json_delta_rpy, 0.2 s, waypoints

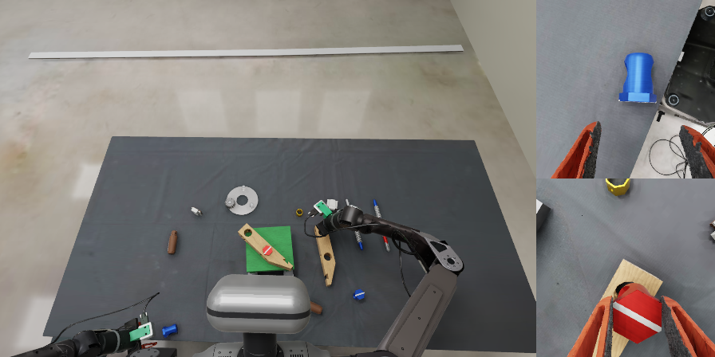R 475 -227 99, 29 20 -94, 59 -81 1, 32. L 109 387 67, 16 -45 -88, -94 -33 -1, 53. Camera 52 -24 1212, 50 1 -87, -1 -100 -2

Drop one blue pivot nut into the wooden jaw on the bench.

{"right": {"position": {"x": -2.8, "y": 4.9, "z": -1.8}, "rotation": {"roll": -0.4, "pitch": 0.5, "yaw": 0.3}, "grip": 0.00}, "left": {"position": {"x": 1.7, "y": -7.5, "z": -12.7}, "rotation": {"roll": -2.0, "pitch": -0.4, "yaw": -0.5}, "grip": 0.53}}
